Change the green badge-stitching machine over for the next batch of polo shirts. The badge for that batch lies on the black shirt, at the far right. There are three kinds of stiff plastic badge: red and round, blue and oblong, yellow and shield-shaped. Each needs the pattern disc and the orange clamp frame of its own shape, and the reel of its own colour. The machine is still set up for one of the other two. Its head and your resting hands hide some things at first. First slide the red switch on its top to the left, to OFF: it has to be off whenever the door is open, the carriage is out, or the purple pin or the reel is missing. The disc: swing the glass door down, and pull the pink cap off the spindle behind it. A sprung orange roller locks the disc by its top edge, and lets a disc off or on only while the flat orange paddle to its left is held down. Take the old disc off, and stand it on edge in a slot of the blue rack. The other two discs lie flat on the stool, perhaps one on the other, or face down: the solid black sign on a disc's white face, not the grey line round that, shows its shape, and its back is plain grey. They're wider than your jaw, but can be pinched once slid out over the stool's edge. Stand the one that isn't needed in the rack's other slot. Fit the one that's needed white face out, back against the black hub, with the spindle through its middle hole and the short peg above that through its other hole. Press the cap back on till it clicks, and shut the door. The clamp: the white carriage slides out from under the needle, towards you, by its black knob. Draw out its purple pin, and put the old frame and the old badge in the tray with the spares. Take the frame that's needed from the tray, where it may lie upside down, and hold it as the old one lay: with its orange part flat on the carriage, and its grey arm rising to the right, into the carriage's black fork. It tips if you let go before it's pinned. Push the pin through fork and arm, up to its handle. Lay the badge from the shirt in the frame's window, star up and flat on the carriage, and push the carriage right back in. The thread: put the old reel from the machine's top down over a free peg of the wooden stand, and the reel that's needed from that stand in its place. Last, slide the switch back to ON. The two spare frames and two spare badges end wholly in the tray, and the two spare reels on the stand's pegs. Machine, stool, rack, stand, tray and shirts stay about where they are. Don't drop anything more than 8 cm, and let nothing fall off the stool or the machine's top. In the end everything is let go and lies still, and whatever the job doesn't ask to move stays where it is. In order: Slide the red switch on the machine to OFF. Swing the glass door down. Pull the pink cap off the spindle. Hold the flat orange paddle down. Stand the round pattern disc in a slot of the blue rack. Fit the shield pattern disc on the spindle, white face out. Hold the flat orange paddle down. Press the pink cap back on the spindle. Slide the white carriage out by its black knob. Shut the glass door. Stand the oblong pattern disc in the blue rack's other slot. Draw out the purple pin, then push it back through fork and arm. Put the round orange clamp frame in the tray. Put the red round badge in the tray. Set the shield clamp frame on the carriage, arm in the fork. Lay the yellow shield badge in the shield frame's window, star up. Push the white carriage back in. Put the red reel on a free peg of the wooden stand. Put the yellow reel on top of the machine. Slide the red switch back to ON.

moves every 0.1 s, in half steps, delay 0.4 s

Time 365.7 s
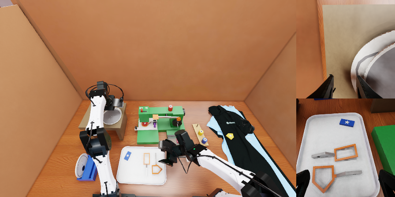C546 R510682313422562509512500599087 L430659391501588547500547412029

L513488515506504500500
L507492510
L503494510
L500498506
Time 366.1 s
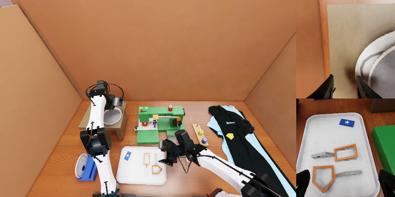C546 R510682313422562509512500599087 L431658392500587549498549413029

hold
hold
hold
hold
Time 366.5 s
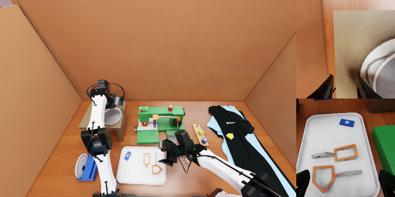C546 R510682313422562509512500599087 L432656393501586550497550414029

L500504494
L500510487
L501520477
L501512466
L499496463498498499500
L497504461492498500500
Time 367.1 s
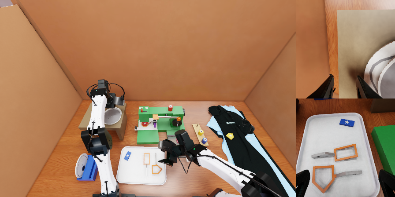C546 R510682313422562509512500599087 L432657395501586552497552414029

L495508462490498501500
L494512458487498500500
L492514446484498501500
L492516438479496500500
